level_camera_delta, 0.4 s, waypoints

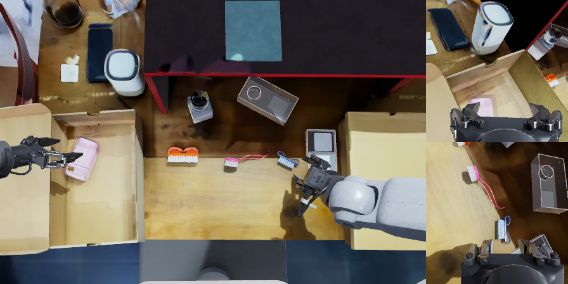R 231 1136 179, -16 92 36, 45 -25 86, 47. L -362 1070 221, 54 79 30, 81 -37 -46, 89. Camera 1235, 0 98 21, 100 0 0

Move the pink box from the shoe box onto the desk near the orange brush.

R500500500500500500501 L517546523473497533500
